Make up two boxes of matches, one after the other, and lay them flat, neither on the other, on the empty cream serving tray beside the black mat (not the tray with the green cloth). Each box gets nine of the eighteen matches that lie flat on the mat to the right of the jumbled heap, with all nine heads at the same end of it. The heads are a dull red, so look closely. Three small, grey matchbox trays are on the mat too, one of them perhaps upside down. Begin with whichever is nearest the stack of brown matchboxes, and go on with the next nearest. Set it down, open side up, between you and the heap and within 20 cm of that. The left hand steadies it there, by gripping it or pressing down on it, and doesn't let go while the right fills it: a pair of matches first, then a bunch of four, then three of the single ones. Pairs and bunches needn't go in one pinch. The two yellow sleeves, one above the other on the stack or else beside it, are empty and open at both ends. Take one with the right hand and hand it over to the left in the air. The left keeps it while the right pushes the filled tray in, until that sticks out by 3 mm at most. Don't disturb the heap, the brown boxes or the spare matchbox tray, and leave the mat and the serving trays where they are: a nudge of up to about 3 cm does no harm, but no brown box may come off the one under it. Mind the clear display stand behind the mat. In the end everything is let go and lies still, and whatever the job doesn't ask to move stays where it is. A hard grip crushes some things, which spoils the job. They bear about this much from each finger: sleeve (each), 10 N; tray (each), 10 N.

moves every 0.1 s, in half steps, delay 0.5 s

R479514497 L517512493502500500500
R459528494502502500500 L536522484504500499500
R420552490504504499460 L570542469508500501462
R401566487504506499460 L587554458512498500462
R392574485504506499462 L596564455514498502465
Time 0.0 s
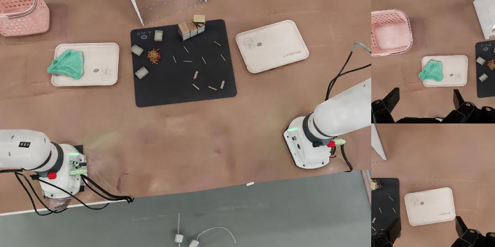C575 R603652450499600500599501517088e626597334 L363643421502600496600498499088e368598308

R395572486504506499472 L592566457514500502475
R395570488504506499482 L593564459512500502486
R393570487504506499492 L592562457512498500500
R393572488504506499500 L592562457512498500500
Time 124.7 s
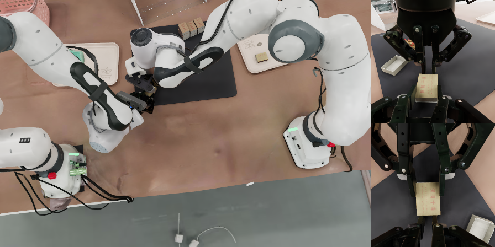C575 R466759365499600497410500544017e572638353 L460757355539549578590500455037e378624343

R503498504485498506526
R502500502483498507517
R496498488481498509508
R490498473479496509500
R487496470483496509500 L500498500498498500513
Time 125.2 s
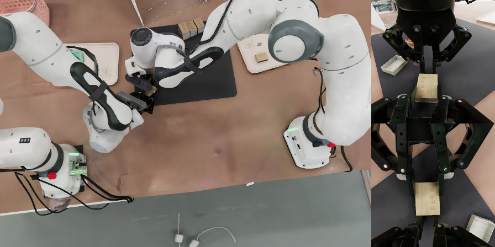C575 R465759365498600496411500545026e572638353 L460757355539549578590500455037e378624343

R491498481487498506500 L500498502498498500513
R494498489492500503500 L497488492500500500511
R497498492 L491482483
R500498498500500500490 L482466464
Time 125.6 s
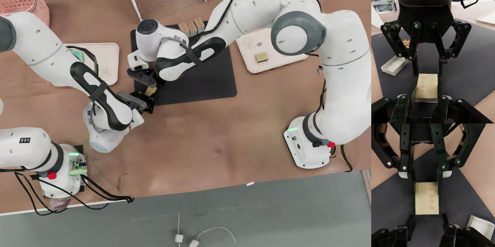C575 R465759364493598484410500544048e575639358 L460757355539549578590500455037e378624343

R500498498500500500490 L477454459
R502500500500500500492 L477440455500498500538
L477434459500498500538
L480430463500500500535
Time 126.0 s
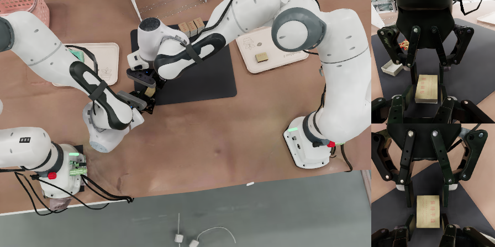C575 R463759360489597476410501543048e576641360 L460755355538550578590500456050e377622341

L476428463500500502525e408470456
R505480503 L480442473500498502516e410494480
R507462505 L487456482498498500506
R528440514500504500500 L496480490
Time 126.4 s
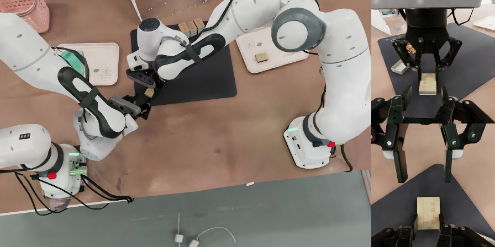C575 R463759359489596476410501543037e576641360 L457746346538550578590500456057e373614334

R550438521500506500500 L499492494e509476464
R589464541500514500500 Le514488486
R611488551498520500500
R626504557498524502500
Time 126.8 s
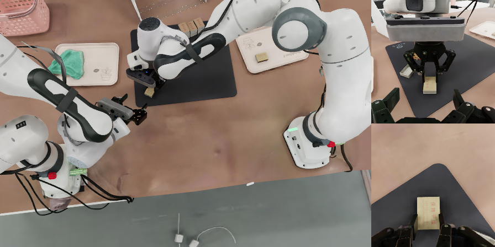C575 R463758360489597476410500543037e576641360 L453734340538550578590500456088e360608326

R622500556500524502500
R622496552500522502500
R620496552500522502500
R620498556500522502500
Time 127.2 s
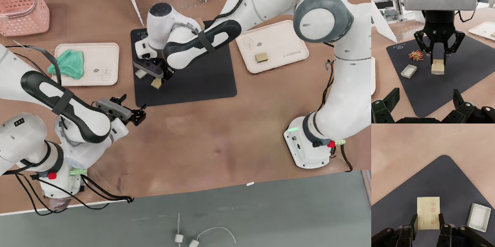C575 R472747365488597478412501548037e585629360 L452732339538550578590500456088e358605320

R620498556500522500500
R618498552498522500500 Le509492491
R618498554500522502500 Le508492489
R620498556500522502500
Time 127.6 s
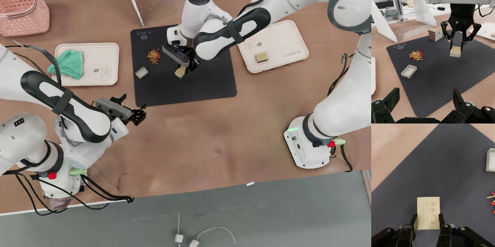C575 R501748380484597480424500565037e603617360 L452732339538550578590500456088e358605320

R618498554500522502500
R616496557500522500500
R616498557500522500500
R616500555500522500500
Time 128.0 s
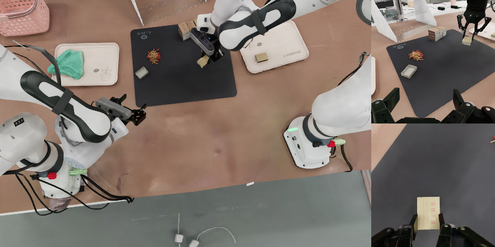C575 R527748392481597483436501577037e617609356 L452732339538550578590500456088e358604320

R616500557500522502500
R614502557500522502500
R608504554500520500500
R572520535500512500500
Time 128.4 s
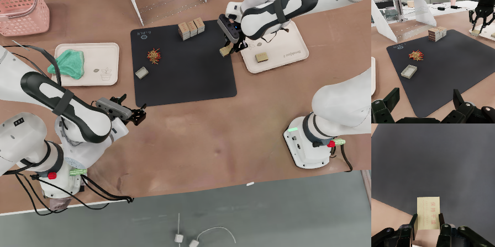C575 R552748405478597487451500587037e627605351 L452732339538550578590500456088e359604319

R540534520
R511538508
R509530509 Le509494491
R503510506 Le509494491
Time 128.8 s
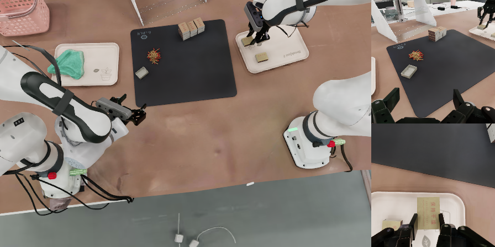C575 R577748417475597491467500594037e634604349 L453732339538550578590500456088e359604319

R498502502
R496498503
hold
hold
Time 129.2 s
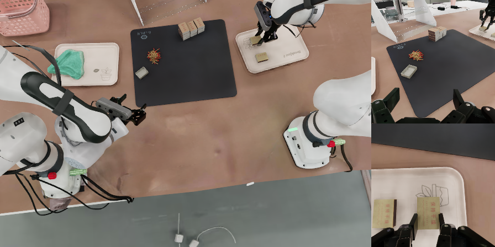C575 R586755421475596492470500595037e638606354 L452732339538550578590500456088e359604319

hold
hold
hold
hold
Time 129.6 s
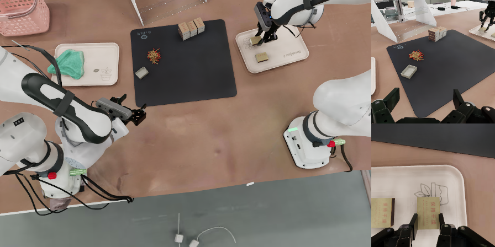C575 R586755422475596492470500595037e638607355 L453732339538550578590500456088e360603318

R500508500
R500516500
R500520500
R498516502
R500508502
R498506502
R498504502500502500511
R498502502500502500511
